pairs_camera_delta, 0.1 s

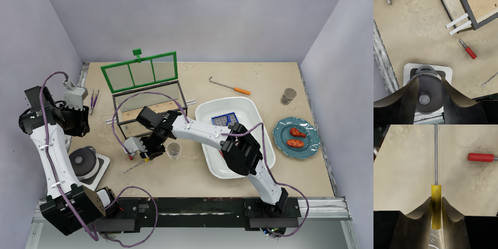R -147 129 950, -54 66 53, -52 -75 41, 13. L -366 11 852, 13 -10 99, 97 21 -10, 32. Camera 976, 0 -47 -88

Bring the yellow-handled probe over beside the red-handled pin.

R: position x=-4 y=+24 z=+22 rotation rx=-2.0 ry=-0.7 rz=-1.4 grip=-13 | L: position x=+0 y=-2 z=-1 rotation rx=+0.2 ry=+0.0 rz=+0.4 grip=+1
